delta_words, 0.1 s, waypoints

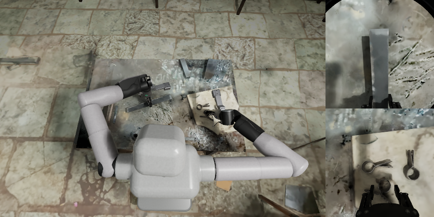R 299 1049 417, -9 88 46, 99 4 12, 47. L -109 1087 497, 0 100 0, 33 0 -94, 37. Camera 1134, -1 92 38, 100 1 0

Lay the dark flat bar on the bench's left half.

R right 0 tipaway 0 open 1 L down 1 away 1 tipaway 0 close 14
